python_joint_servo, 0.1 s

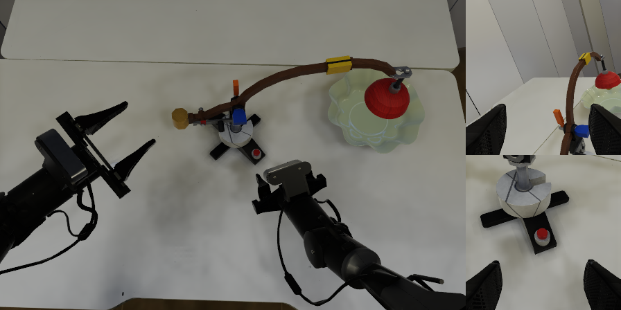R joints 33 106 -44 18 -20 -13, 381 -78 101, 72 36 -59, 45 -89 0, 59. L joints -2 76 -40 60 -53 -26, 354 152 331, 71 -70 1, -66 -67 -34, 60. Camera 106 -16 863, 38 3 -93, 9 -100 0
right.servo_j([0.572, 1.848, -0.773, 0.314, -0.345, -0.226])
right.gripper.move(0.059)
left.servo_j([-0.028, 1.326, -0.690, 1.042, -0.928, -0.461])
left.gripper.move(0.060)

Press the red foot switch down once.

right.servo_j([0.572, 1.847, -0.776, 0.311, -0.343, -0.229])
right.gripper.move(0.060)
left.gripper.move(0.059)
